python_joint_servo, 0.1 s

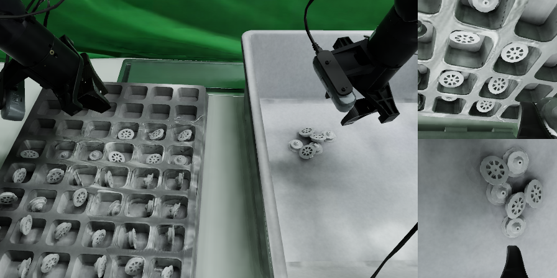R joints 12 122 -106 8 64 -102, 474 -175 94, 20 15 -97, 91 35 24, 48. L joints 0 118 -97 -29 60 -94, 468 212 105, 23 -42 -88, 95 31 9, 26. Camera 29 33 509, 66 1 -75, 2 -100 1
right.servo_j([0.210, 2.122, -1.858, 0.141, 1.124, -1.777])
right.gripper.move(0.048)
left.servo_j([-0.005, 2.059, -1.686, -0.503, 1.051, -1.642])
left.gripper.move(0.026)

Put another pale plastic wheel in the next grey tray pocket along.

right.servo_j([0.232, 2.172, -1.895, 0.065, 1.129, -1.825])
left.servo_j([0.010, 2.118, -1.742, -0.450, 1.078, -1.706])
left.gripper.move(0.005)
